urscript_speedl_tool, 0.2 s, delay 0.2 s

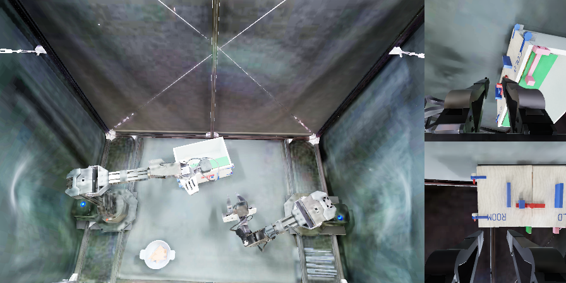R 114 1104 281, -26 25 93, -96 0 -27, 29. L -73 1048 336, 21 97 10, -42 -1 91, 16. Camera 1242, 1 89 46, 100 -2 0

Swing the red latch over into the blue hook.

speedl(in_tool([0.000, 0.000, 0.000, 0.00, 0.00, 0.00]), a=5) # right
rq_move(131) # right
speedl(in_tool([0.128, 0.041, -0.062, -0.08, -0.08, -0.27]), a=5) # left
rq_move(189) # left
